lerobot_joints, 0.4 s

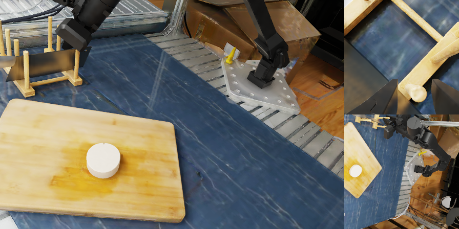R joints -23 140 123 -48 12 21, 515 -259 86, 30 -36 -88, -74 -67 2, 25. Camera 832 291 427, -66 -45 -61, -70 67 27
{"j1.pos": -23.1, "j2.pos": 139.9, "j3.pos": 123.1, "j4.pos": -47.7, "j5.pos": 12.3, "j6.pos": 21.4, "grip.pos": 29}

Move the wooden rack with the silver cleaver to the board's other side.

{"j1.pos": -23.3, "j2.pos": 140.6, "j3.pos": 122.1, "j4.pos": -46.1, "j5.pos": 12.3, "j6.pos": 21.4, "grip.pos": 0}
